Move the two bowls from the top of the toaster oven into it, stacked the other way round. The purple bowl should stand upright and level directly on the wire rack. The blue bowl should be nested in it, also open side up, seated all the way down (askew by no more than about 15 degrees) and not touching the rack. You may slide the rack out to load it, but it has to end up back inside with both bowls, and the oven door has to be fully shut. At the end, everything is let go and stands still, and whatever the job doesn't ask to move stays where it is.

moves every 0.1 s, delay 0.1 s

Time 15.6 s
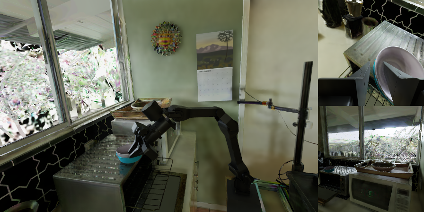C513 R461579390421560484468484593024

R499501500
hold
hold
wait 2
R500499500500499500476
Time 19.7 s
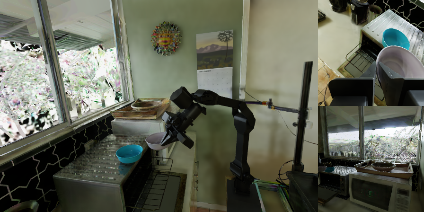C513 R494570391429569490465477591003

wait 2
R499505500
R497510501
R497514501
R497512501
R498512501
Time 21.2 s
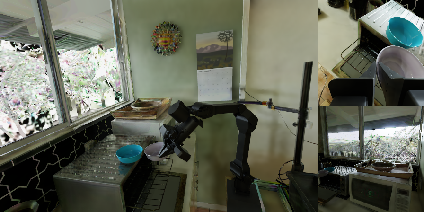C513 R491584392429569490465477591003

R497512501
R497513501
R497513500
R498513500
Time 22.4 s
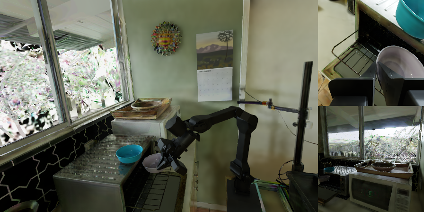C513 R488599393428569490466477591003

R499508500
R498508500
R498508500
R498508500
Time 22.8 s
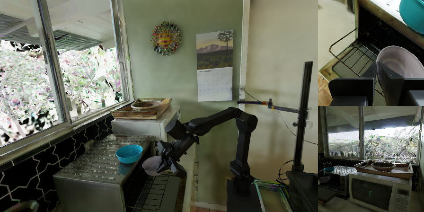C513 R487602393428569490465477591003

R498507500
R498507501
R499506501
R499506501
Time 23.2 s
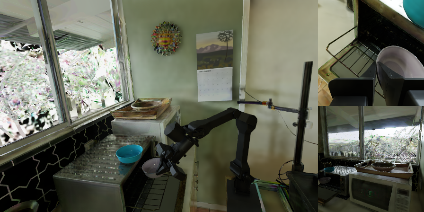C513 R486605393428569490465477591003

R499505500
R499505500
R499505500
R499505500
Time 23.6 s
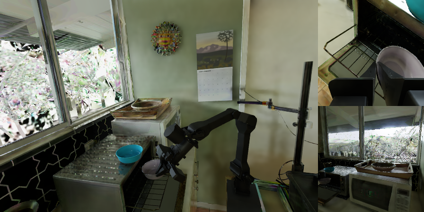C513 R486607393428569490465477591003

R499504500
R499504500
R499505500
R499505500
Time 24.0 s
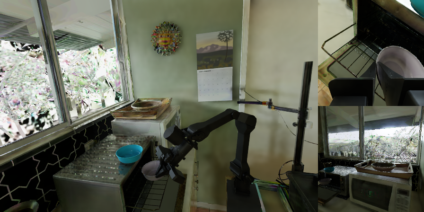C513 R486608393428569490465477591003

R499505500
R499505500
R499505500
R499502501
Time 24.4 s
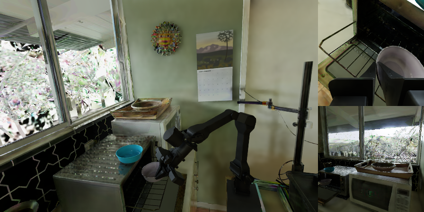C513 R485610394428569490465477591003

hold
hold
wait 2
R500500499500500500522
R500500499500500500522
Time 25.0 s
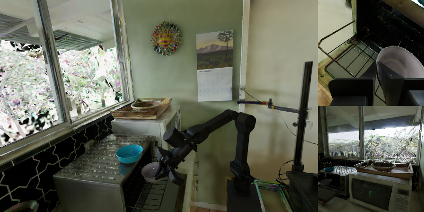C513 R485610394429569490465477591006

R500500500500500500518
hold
hold
hold
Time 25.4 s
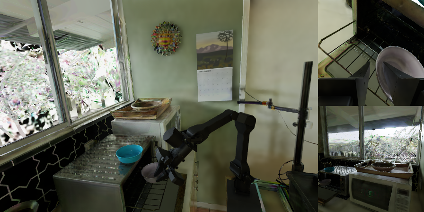C513 R485610394429569490465477591024

hold
R502495500
R503490501
R504487501
R504487501
R504487501
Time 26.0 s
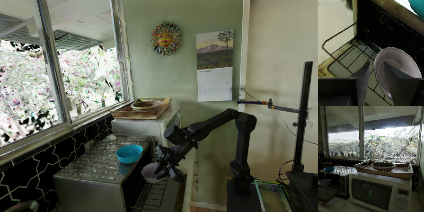C513 R486606394429569490465477591024

R504486500500499501500
R504487501
R504487501499499502500
R504487501
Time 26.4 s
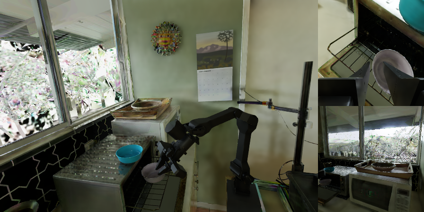C513 R488601394428568489465477591024

R504487501
R504486501500499502500
R503487500
R503487500500499502500
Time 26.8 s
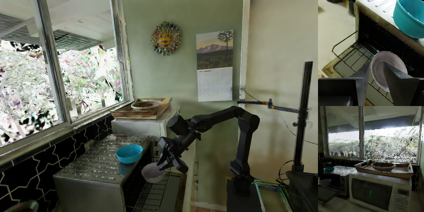C513 R489597394427567488464477590024

R504486501
R504486501499500502500
R504487500
R504488500500499502500
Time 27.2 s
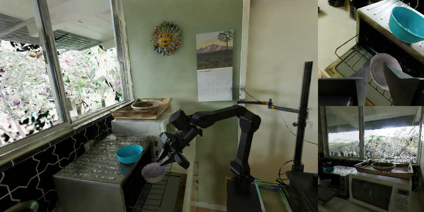C513 R490592394425565488464476590024

R504487500
R504486500500499502500
R504486501
R503491501
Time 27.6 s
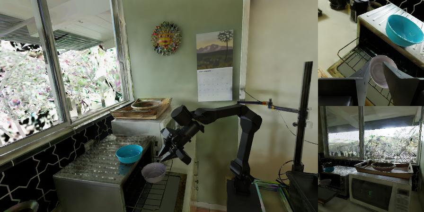C513 R491587394424564487464475590024

R501496501
hold
hold
R497497500499499501500
R489491498
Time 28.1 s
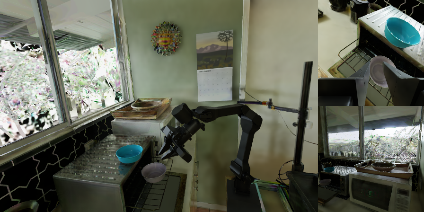C513 R492585395424563486464475590024

R479484496500499502500
R471479496
R467479496500499502500
R466480497
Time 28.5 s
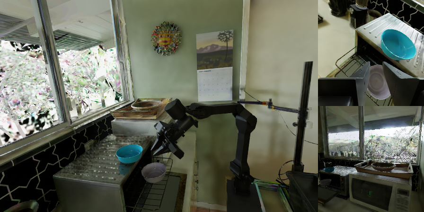C513 R483579393423562485463475589024

R469483497499499502500
R475488499
R484493499
R493497499
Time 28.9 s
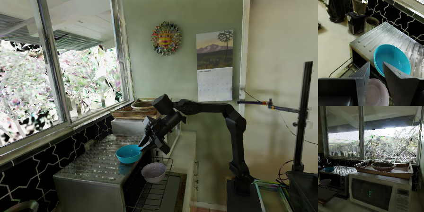C513 R471573393422560484463475589024

hold
hold
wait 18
R496504499
R492506498
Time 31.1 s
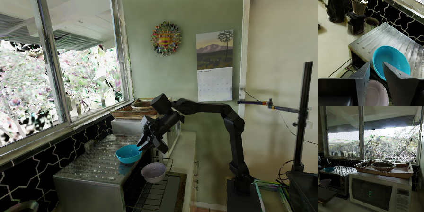C513 R470573393422560484463475589024

R494505499
R494504499499500500500
R493504500
R493505499
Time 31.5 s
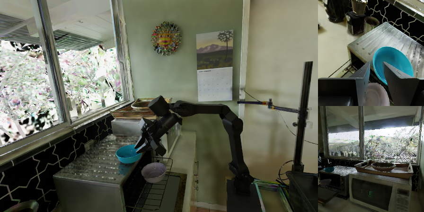C513 R467575392422560484463475589024

R494505499500501500500
R495505498
R495505499
R495505499
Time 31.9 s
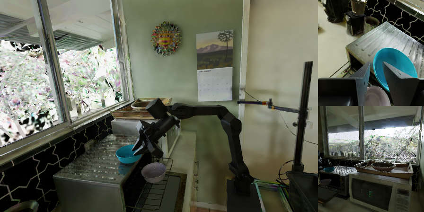C513 R465577391422560484463476590024

R496505499
R497504500
R498505499
R498505500499501500500
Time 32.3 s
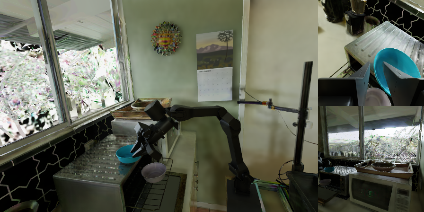C513 R464579391422560484463476590024

R497504500
R497504500
R498504500
R498504500
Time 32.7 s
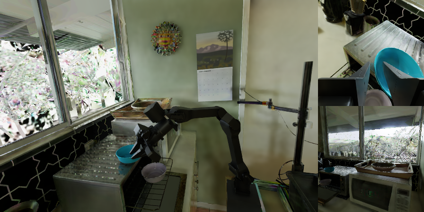C513 R463580391421559484464476590024

R498505499
R498505499
R498505500
R499504500
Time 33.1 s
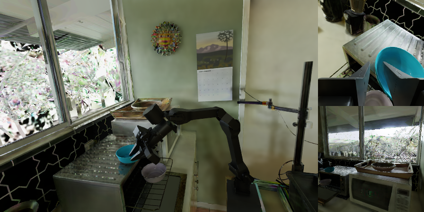C513 R462582391421559484464476590024

R499503500
hold
hold
hold
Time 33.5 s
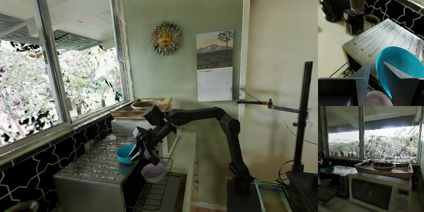C513 R461583391421559484464476590024

hold
R500501500500500500476
R500500500500500500476
R500500500500500500491
hold
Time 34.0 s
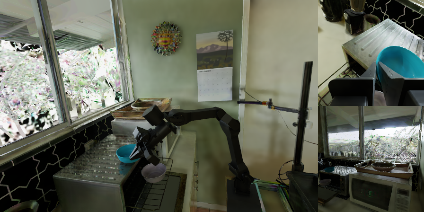C513 R462583391421560484464476590003

hold
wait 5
R501495501
R502490501
R503486500
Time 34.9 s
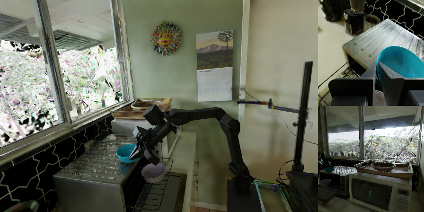C513 R462581391421560484464476590003

R503487500
R503487500
R503487501
R502492501
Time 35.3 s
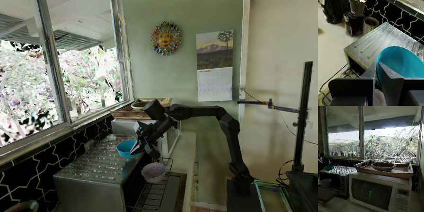C513 R463577391421560484464476590003

R501497500
hold
hold
R506501500
R521504500499500498498
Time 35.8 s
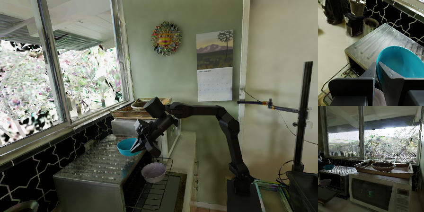C513 R464576391421560484464476590003

R538508502498500496498
R550512503498500495498
R553517504499500495498
R546518504499500496498
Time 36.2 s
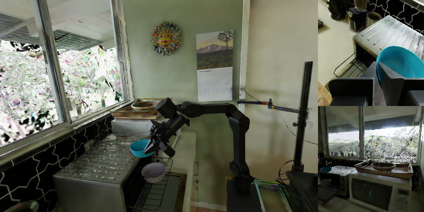C513 R482580392425564483462480591003

R531514503
R513506502
R503501501
hold
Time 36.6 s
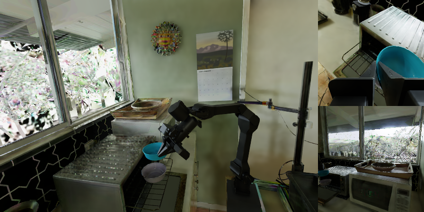C513 R490583393426565482462482591003

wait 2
R499506500500500499498
R498511500500500498498
R498513500501500498498
R498514500501500498498
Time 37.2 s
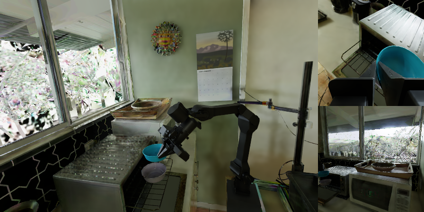C513 R490586393427566483462482591003

R498513500501500498498
R497513500
R497513500501500498498
R498514500
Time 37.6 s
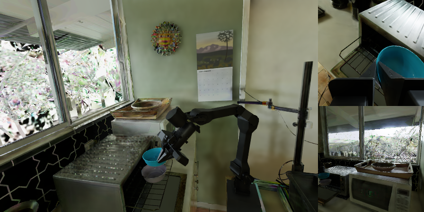C513 R489591393429568483462482591003

R498513500501500498498
R498513501
R498507501
R498507501501500499498
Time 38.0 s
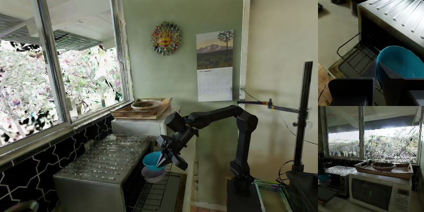C513 R488596393430570484461482590003

R497508500
R497508500
R498508500
R498507501
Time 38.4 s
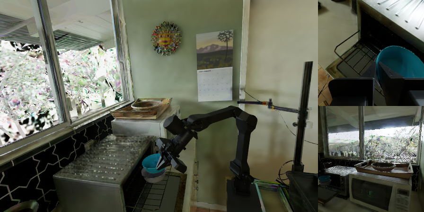C513 R487599393431571484461482590003

R497507500
R498505500500499499498
R498505501
R498504501
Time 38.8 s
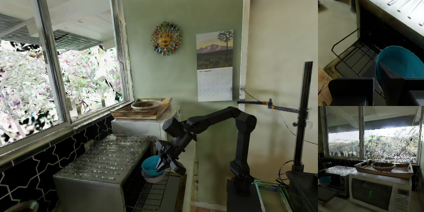C513 R487601394432571484461482590003

R498505500
R498504500
R498505500
R499503500
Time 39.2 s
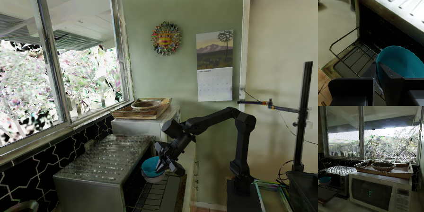C513 R486603394432571484460482590003

R499504501
R498504500
R498504500
R498504500
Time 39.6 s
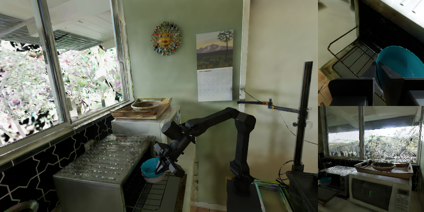C513 R485605394432571484460482590003

R498505500
R498505500
R499503500
hold
